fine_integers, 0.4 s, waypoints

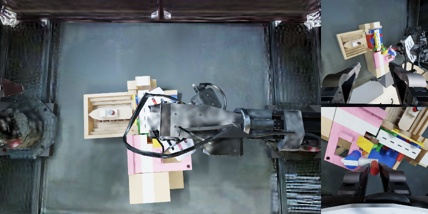R 11 -10 222, 0 0 -100, 87 49 -1, 16. L 61 251 400, 1 -55 -83, -9 -83 55, 58. Camera 0 1 699, 12 0 -99, 1 -100 0
1069,-1014,22153,-15889,-27069,75,1590,6129,25066,40003,25560,-1092,502,5793

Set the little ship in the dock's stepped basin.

1136,-2374,22156,-15725,-27176,73,0,6143,25049,39981,25562,-1094,492,5860
